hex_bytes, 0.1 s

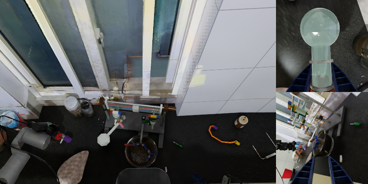R 258 1163 124, -67 19 72, 46 86 20, 26. L -481 1209 356, -4 94 35, 45 -29 85, 34. Camera 1316, -1 89 45, 100 2 0

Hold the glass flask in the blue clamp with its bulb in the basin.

8008008007FD7FA804BBA6CC8F37C57A07467CAFFF
